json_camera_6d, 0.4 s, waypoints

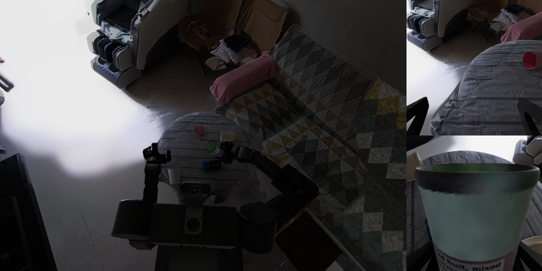R 85 91 1196, -72 -4 70, 34 -89 30, 69. L -246 71 1200, 3 -59 80, 100 4 0, 99. Camera 1234, 0 -51 -86
{"right": {"position": [0.085, 0.091, 1.196], "rotation": [-0.612, -0.448, -0.652, 0.335, -0.894, 0.299], "gripper": 0.069}, "left": {"position": [-0.246, 0.071, 1.200], "rotation": [0.033, -0.804, -0.594, 0.999, 0.044, -0.003], "gripper": 0.099}}

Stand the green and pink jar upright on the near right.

{"right": {"position": [0.133, 0.107, 1.206], "rotation": [-0.351, -0.502, -0.790, 0.417, -0.839, 0.349], "gripper": 0.066}, "left": {"position": [-0.246, 0.071, 1.200], "rotation": [0.033, -0.804, -0.593, 0.999, 0.044, -0.003], "gripper": 0.099}}
